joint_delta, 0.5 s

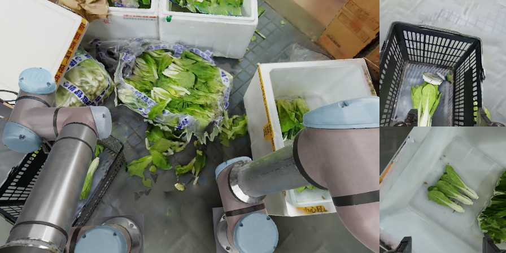R joints 8 -78 107 -118 -90 -26, 205 -708 440, 0 0 -100, 82 57 1, 87. L joints 89 -95 129 -106 -71 22, 310 413 415, -27 33 -90, 46 87 18, 74. Camera 72 3 1272, 31 -7 -95, -8 -100 5

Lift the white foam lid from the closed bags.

R500500500500500500501 L404685433710864647499
